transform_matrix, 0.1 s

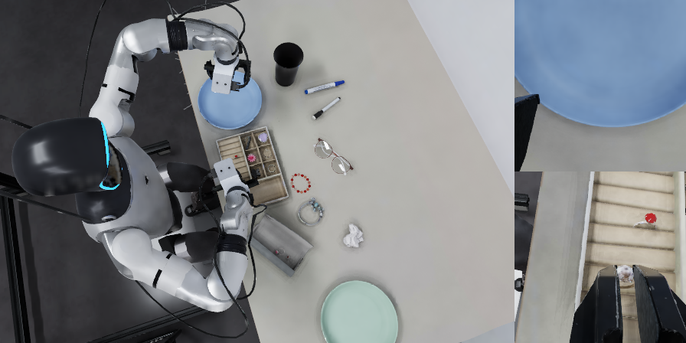R 236 27 54, 3 72 -70, 98 10 14, 8. L 290 268 113, -1 1 -100, -91 41 1, 83. Camera 241 -213 913, 7 25 -97, 97 -26 0
right matrix: -0.172 0.985 0.032 0.236 0.690 0.097 0.717 0.027 0.703 0.145 -0.696 0.054; gripper: 0.008
left matrix: -0.409 -0.913 -0.011 0.290 -0.913 0.409 0.006 0.268 -0.001 0.012 -1.000 0.113; gripper: 0.083

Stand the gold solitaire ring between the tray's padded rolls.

right matrix: -0.189 0.981 0.049 0.240 0.648 0.087 0.757 0.039 0.738 0.175 -0.652 0.062; gripper: 0.001
left matrix: -0.408 -0.913 -0.011 0.290 -0.913 0.408 0.006 0.268 -0.001 0.012 -1.000 0.113
